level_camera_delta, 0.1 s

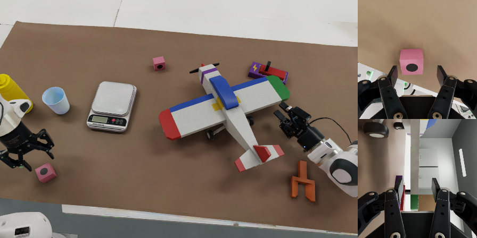R 366 769 479, -57 -1 82, 1 -100 -1, 50. L -422 795 288, 23 93 -28, 83 -4 55, 69. Camera 856, 2 87 49, 100 -2 0

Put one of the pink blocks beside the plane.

R500503502499500500499 L491494493498499505499
